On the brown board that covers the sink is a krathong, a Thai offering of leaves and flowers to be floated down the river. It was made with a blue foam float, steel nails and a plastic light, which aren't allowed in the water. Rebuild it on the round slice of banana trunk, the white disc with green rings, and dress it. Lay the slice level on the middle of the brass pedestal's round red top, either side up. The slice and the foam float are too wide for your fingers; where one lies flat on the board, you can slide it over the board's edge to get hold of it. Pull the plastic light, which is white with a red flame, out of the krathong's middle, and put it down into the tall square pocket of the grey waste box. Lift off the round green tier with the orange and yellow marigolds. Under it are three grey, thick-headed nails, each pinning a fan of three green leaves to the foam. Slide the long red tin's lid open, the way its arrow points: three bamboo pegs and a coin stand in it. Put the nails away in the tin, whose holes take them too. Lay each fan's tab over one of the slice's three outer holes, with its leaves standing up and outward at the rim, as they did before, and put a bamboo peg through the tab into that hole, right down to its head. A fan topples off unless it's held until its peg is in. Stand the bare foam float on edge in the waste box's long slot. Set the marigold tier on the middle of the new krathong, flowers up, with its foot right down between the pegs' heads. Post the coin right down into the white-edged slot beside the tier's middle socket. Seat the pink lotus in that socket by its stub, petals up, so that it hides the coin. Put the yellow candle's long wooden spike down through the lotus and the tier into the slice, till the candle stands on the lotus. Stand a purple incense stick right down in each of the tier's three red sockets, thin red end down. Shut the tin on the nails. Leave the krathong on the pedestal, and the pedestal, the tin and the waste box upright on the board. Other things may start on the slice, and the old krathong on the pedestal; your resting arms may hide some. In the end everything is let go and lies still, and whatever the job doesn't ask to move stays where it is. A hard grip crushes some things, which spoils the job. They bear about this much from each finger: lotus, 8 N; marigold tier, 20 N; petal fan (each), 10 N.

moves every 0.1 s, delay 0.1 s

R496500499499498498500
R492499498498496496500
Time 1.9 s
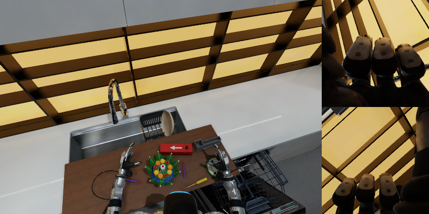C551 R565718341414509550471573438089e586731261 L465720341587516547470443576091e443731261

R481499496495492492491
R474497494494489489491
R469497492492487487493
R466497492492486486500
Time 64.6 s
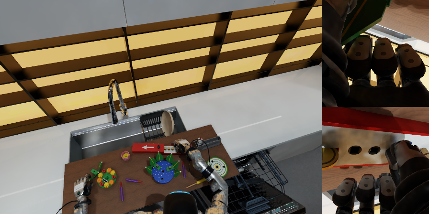C551 R519743360449585492528508404017e569719300 L399744312519580557456455578021e438724250

R499487500 L498492497
R499481500 L497488492
R499478501 L497484490
R499483501 L496481488
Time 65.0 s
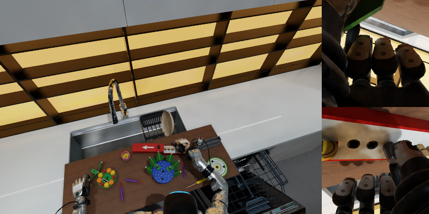C551 R519740360450586492528507404017e569718300 L398741311518579558456454577021e438723249

R499490500 L496480489
R499494500 L496483491
R499494500 L498486494
R499495501 L504488501499502500500
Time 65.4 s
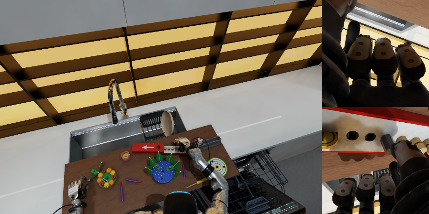C551 R519738360450586492528507404017e569717301 L397736307518579558456454577021e438720246

R499495501 L510488508497503499500
R500496501 L513487512497504499500
R500498500 L513488512497503499500
L510490510497503499500
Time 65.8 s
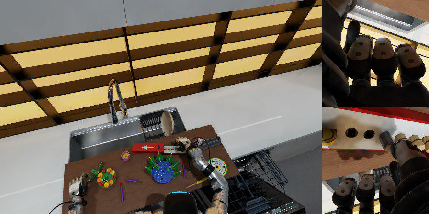C551 R519737360449586492528508404017e569717301 L400731309521581555459456580021e438719244

L508491508497502499500
L506494506497502499500
L506496505
L505496505498501499500
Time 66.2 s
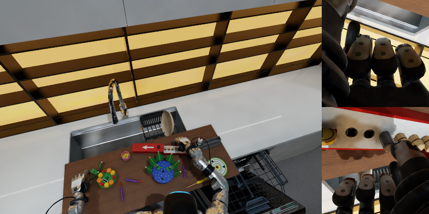C551 R519737360449585492528508404017e569717301 L403728312523582552461459582021e437719244

L505497504
L505497504498501499500
L504498503
L502500502
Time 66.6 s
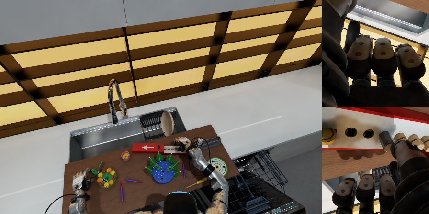C551 R519737360449585492528508404017e569716301 L405727314525583551462460584021e437718244

hold
hold
hold
hold
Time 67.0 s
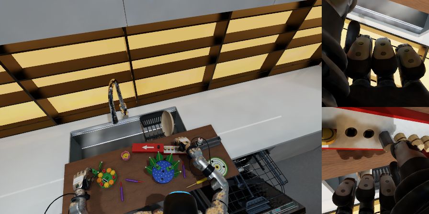C551 R519737360449585492528508404017e569716301 L406727314525583550462461584021e437719245

Le502511508
Le505522518
L498499498e508527526
L498501497e508524530
L499503497e508521536
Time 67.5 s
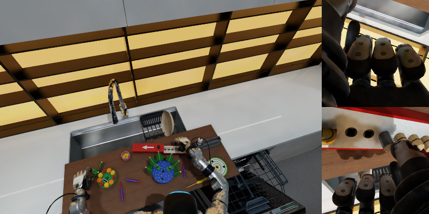C551 R519737360449585492528508404017e569716301 L406726314525583551462460584021e439724250

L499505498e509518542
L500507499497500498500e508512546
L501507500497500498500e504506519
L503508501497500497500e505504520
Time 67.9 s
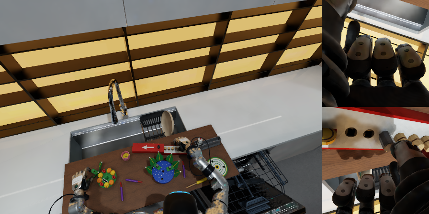C551 R519737360449585492528508404017e569716301 L405725313523583550462460584021e441729260

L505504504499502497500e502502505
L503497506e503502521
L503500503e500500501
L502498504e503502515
